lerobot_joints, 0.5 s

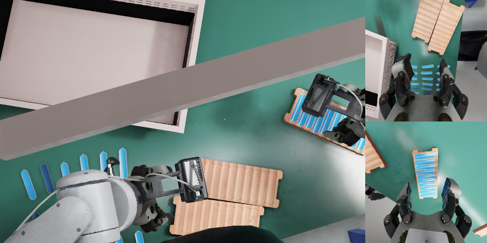R joints -99 -43 94 -107 -49 -41 64, 322 -344 71, 24 28 -93, 77 -63 1, 81. L joints 64 -61 -36 -118 54 -31 -77, 246 8 127, 2 -42 -91, -100 2 -3, 64. Camera 205 -17 1186, 15 -4 -99, -23 -97 0
{"right_j1.pos": -98.8, "right_j2.pos": -43.4, "right_j3.pos": 94.5, "right_j4.pos": -106.6, "right_j5.pos": -49.2, "right_j6.pos": -40.7, "right_j7.pos": 64.4, "right_grip.pos": 67, "left_j1.pos": 64.2, "left_j2.pos": -61.3, "left_j3.pos": -36.1, "left_j4.pos": -118.3, "left_j5.pos": 54.2, "left_j6.pos": -30.8, "left_j7.pos": -76.8, "left_grip.pos": 53}

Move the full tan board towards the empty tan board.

{"right_j1.pos": -96.6, "right_j2.pos": -40.7, "right_j3.pos": 89.5, "right_j4.pos": -102.9, "right_j5.pos": -50.6, "right_j6.pos": -41.3, "right_j7.pos": 60.9, "right_grip.pos": 66, "left_j1.pos": 58.8, "left_j2.pos": -62.0, "left_j3.pos": -29.2, "left_j4.pos": -113.0, "left_j5.pos": 53.2, "left_j6.pos": -32.4, "left_j7.pos": -74.2, "left_grip.pos": 52}
